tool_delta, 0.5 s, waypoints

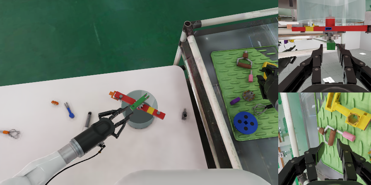R 467 756 406, 14 61 78, -1 79 -62, 25. L -44 861 288, 73 26 64, -66 0 75, 28. Camera 1037, 0 92 40, 100 0 0

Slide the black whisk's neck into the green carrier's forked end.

R534548454477496487501 L500500500500500500501
